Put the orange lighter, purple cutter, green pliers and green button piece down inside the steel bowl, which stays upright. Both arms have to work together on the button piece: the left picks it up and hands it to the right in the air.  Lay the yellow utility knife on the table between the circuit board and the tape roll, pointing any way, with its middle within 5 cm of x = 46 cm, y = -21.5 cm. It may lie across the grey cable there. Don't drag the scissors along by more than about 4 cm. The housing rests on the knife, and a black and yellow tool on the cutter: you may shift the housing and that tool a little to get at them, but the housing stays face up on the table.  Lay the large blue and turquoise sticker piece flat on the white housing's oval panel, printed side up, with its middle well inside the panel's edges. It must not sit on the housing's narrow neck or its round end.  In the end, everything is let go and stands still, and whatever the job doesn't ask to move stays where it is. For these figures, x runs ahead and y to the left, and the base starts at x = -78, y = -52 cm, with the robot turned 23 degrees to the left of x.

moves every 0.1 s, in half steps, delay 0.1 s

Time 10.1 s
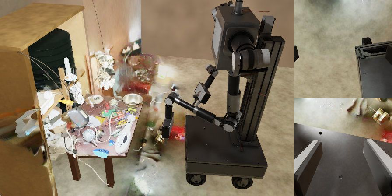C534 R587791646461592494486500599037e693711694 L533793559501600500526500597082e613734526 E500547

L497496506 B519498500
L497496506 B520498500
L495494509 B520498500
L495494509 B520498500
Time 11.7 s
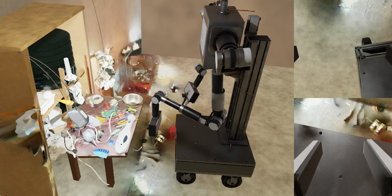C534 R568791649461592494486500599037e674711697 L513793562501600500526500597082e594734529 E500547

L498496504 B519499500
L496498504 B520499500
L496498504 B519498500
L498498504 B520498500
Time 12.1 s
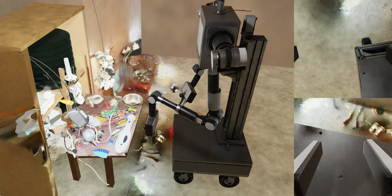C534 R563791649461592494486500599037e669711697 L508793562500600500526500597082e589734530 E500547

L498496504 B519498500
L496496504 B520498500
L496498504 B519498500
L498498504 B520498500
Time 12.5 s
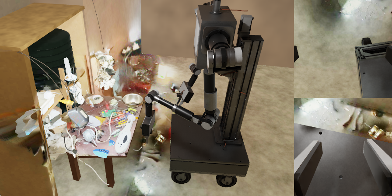C534 R558791650461592494486500599037e664711698 L503793563500600500526500597082e584734531 E500547

L498498504 B519498500
L496498504 B520498500
L498498502 B519498500
B520498500
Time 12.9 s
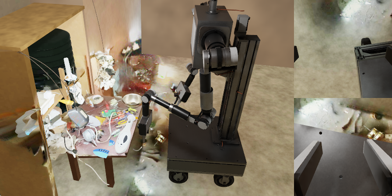C534 R553791651461592494486500599037e659711699 L498793564500600500526500597082e579734532 E500547

B519498500
B520498499
B519498500
B520498500
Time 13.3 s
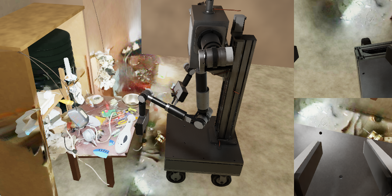C534 R549791652461592494486500599037e655711700 L494793565500600500526500597082e574734532 E500547

B519498500
B520498500
B519498500
B520498500
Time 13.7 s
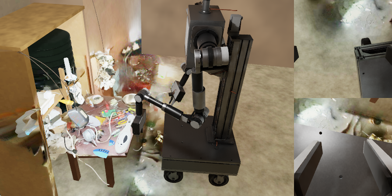C534 R544791652461592494486500599037e650711700 L489793566500600500526500597082e569734533 E500547

B520499500
B520499500
B519498500
B519498500
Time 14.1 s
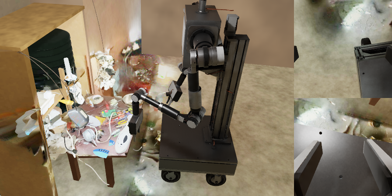C534 R539791653461592494486500599037e645711701 L484793566500600500526500597082e565734534 E500547

B519498500
B519498500
B520498500
B520498500
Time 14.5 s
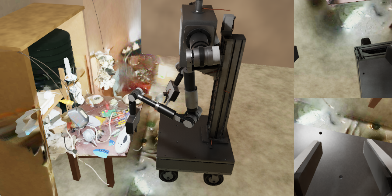C534 R534791654461592494486500599037e640711702 L479793567500600500526500597082e560734534 E500547

B520498500
B519498500
B519498500
B519498500
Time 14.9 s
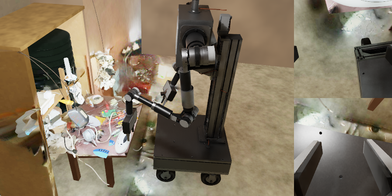C534 R529791654461592494486500599037e635711702 L474793568500600500526500597082e555734535 E500547

B519498500
B520499500
B520499500
B520498500
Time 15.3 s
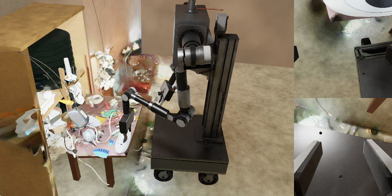C534 R524791655461592494486500599037e630711703 L469793568500600500526500597082e550734536 E500547

B519498500
B519498500
B519498500
B519498500
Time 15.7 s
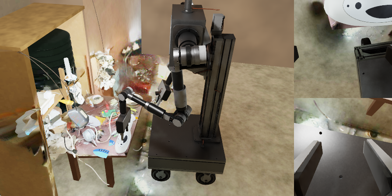C534 R519791656461592494486500599037e625711704 L464793569500600500526500597082e545734537 E500547

B519498500
B520498500
B520498500
B520498500
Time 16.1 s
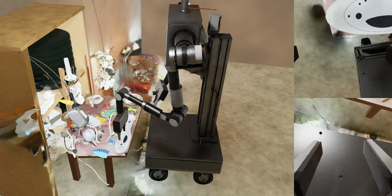C534 R515791657461592494486500599037e621711704 L460793570500600500526500597082e540734537 E500547

B520498500
B519498500
B519498500
B519498500
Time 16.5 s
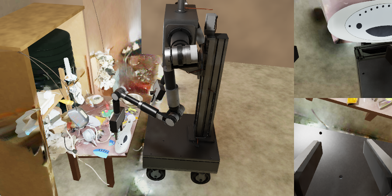C534 R510791657461592494486500599037e616711705 L455793571500600500526500597082e535734538 E500547

B519499500
B519499500
B519499500
B519498500
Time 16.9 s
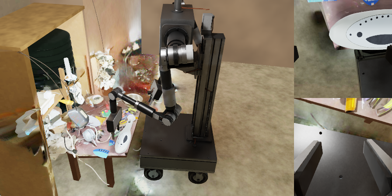C534 R505791658461592494486500599037e611711706 L450793571500600500526500597082e531734539 E500547

B520498500
B520498500
B520498500
B520498500
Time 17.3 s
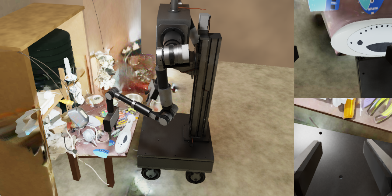C534 R500791659461592494486500599037e606711706 L445793572500600500526500597082e526734539 E500547

B519498500
B519498500
B519498500
B519498500
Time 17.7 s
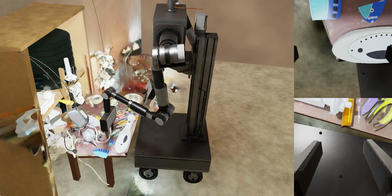C534 R495791659461592494486500599037e601711707 L440793573500600500526500597082e521734540 E500547

B520498500
B515498500
B510499500
hold
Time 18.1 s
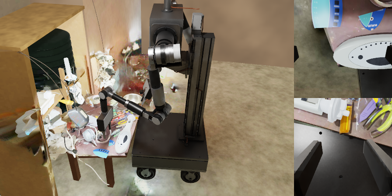C534 R491791660461592494486500599037e597711708 L436793573500600500526500597082e517734541 E500547

hold
hold
hold
R496516500502502498500 L490516497498502500500
R492530499 L481528494498504500500
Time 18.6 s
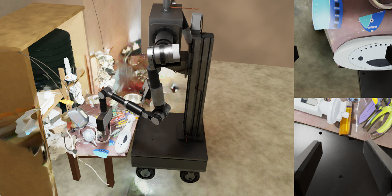C534 R490793660461592495487500599037e595711708 L435794574500600500526500597082e515734540 E500547

R488548497500504500500 L473544486500504498500
R484562497500506500500e465528513 L464558483500504498500
R484574497500506498500e457534516 L458568480498506500500
R478578500500504500500 L456578480500508500500e456494478
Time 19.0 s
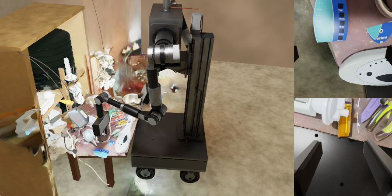C534 R487805659462592497491500600037e590715708 L427806571500600500530500595082e510733538 E500547

R482572500 L466572483e462494483
R486560499502502500500 L477562486
R488542501 L489548493
R494530501e475518516 L498532496498502500500
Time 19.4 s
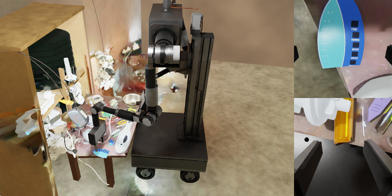C534 R484819659462592498492499600037e583720709 L422819568501600500532500595082e504732536 E500547

R498514500e484514518 L500516500
hold
hold
hold
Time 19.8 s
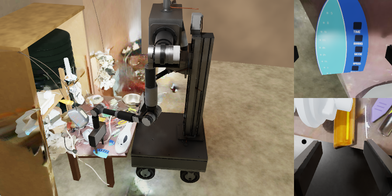C534 R484820659462592498493499600037e580721710 L422822568501600500532500595082e503732536 E500547

R494516505500506500500 L500516498
R489532507500512500500 L498532498
R488536505500506498500 L500532498
R486530499e471516511 L502530500
R488524501 L500524500
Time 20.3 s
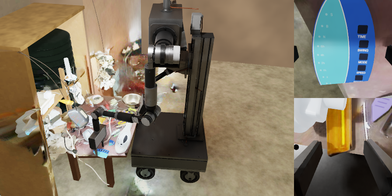C534 R481827660462593499498500600037e577723709 L422828568501600499533500595082e502732536 E500547

R490518501 L500518498
R496508500 L500508498
hold
hold
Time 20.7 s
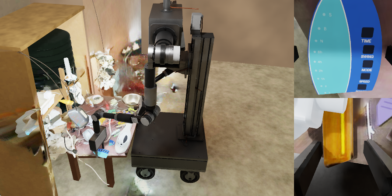C534 R480829661462593500498499600037e574724710 L422831567501600499533501595082e502732536 E500547

hold
L500502500
L500504500
L500504500
L500504500
L500504500
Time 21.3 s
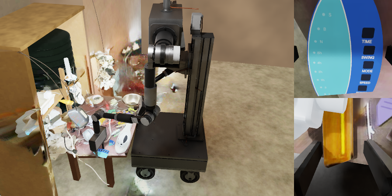C534 R480829661462593500498499600037e574724710 L422831567501600499533501595082e502732537 E500547

L500504500
L500500500
L500500500
L502500500
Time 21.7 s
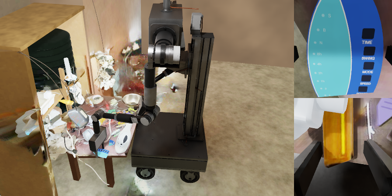C534 R480829660462593500497499600037e574724710 L422831567500600500532500595082e502732537 E500547

hold
hold
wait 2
R500500500500502500462 L500502500500502500495
R500500500500502500462 L500504498500502500495
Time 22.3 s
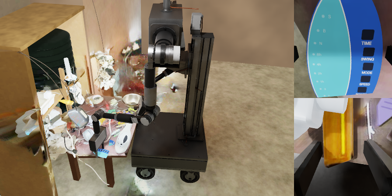C534 R480829661462592500498499600025e574724710 L422831567500600500533500594078e502732537 E500547

R500500500500500500475 L498502496500500500495
R500500500500500500475 L497500494500500500495
R500500500500500500475e493508515 L497500494500500500495
Re491508517 L497502492500500500495
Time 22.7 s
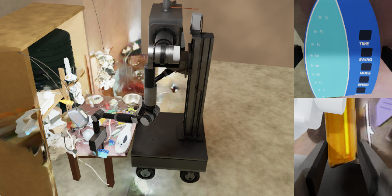C534 R481829660462593500498500600025e574724710 L422831568501600500534499594071e501732536 E500547

L497500494500500500495
L498500496498498500495
L500500496498498500495
L500500498500498500495
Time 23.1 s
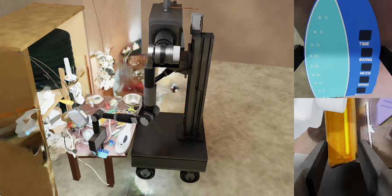C534 R480829660462593500498499600025e573725711 L422831568501600500534500594069e501732536 E500547

L498502496500500500508
hold
hold
hold
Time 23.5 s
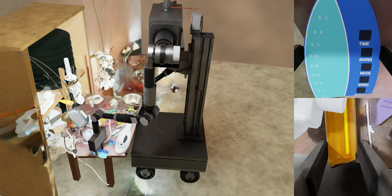C534 R480829661462593500498499600025e574725712 L421831567501600500534500594069e502732537 E500547

R517500506 L502480500500492500500
R531500513 L502460500500486500500
R542502516 L513446509500472502500
R542500516 L526438516500456502500
R544494518 L539456529502446500500
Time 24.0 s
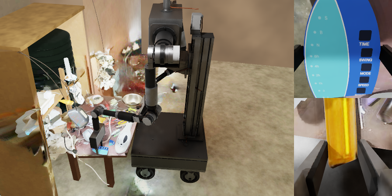C534 R487829664462592500499499600025e579723715 L424820567500600499512501599069e507733540 E500547

R544490518 L550474536502440500500
R529456511500502498490 L558488541502438500500e560502541
R513422507 L560500543502438500500e557500533
R489422537497510494490 L562502538500438500500
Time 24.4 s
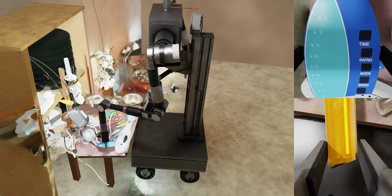C534 R493819666462593500499499600025e586720718 L435817575500600499465501593069e520733550 E500547

R470432567497518492490 L564502540500436500500
R461466594499520490490 L562502542502436500500e557492533
R452490609497522490490 L564502542502436498500e552492517
R449500615499524490490 L559502535500440500500
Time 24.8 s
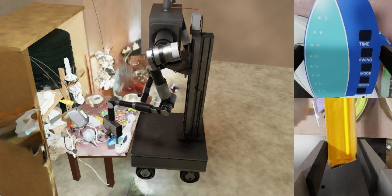C534 R487811684471596503514501599025e585721721 L448817583500600499423501564069e532731560 E500547

R451502615499522488490 L556502537502442500500
R457516596497520490490 L547506532502448498500e538488521
R463532582499520492490 L538506525502454500500e526496500
R480542546499512494490 L519510510500468500500
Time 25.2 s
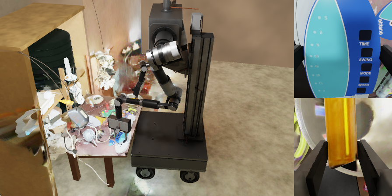C534 R478814705479598506530501595025e578725726 L458818589500600500404500528069e541728565 E500547

R493544511500506498490 L508516503500478498500
R500536500 L500518502500488500500e486514463
R502528500 L500522500e480520440
R500514500 L498514496
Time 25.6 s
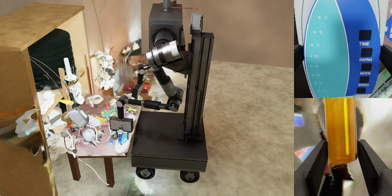C534 R477822708481598507533500594025e574726726 L459822590500600500402500518069e541729562 E500547

L498502496
hold
hold
hold
R500500500500500500514 L500500500500500500514
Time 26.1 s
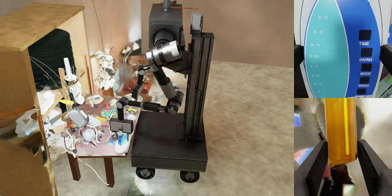C534 R477823708481598507533500594025e574727726 L459822590500600500402500519069e540730559 E500547

R500500500500500500514 L500500500500500500513
R500502500500500500510
hold
hold
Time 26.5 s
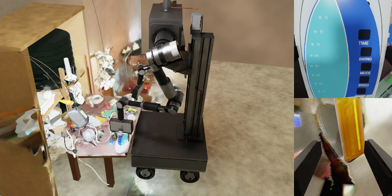C534 R477823708481598507533500594039e574727726 L459822590500600500402500519082e540730559 E500547

hold
R503480492502504504500 L498484502500504500500
R507460485505508508500 L497464506500508502500
R513464447507514513500 L479460530500522504500e466514461
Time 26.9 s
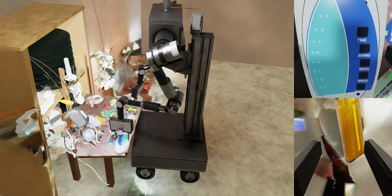C534 R477818707478597509536499593039e577725721 L458818591499600500402499521082e538730558 E500547

R520472416512522521500 L465464552502536504500e435522452
R528486389512526523500 L450480565502544504500
R531498377512526525500 L441494578501546506500
R526506389512526523500 L446506571501542506500e404506487
